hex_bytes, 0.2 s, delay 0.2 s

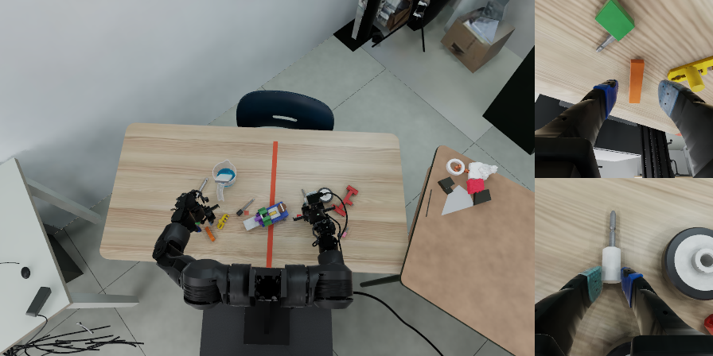R 153 1311 373, -20 71 68, 96 0 29, 15. L -249 1282 277, 14 97 -22, 85 0 52, 36. Camera 1324, -1 94 35, 100 1 0

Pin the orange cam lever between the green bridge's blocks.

800800800800800800FFF80380F83A8008008009C9
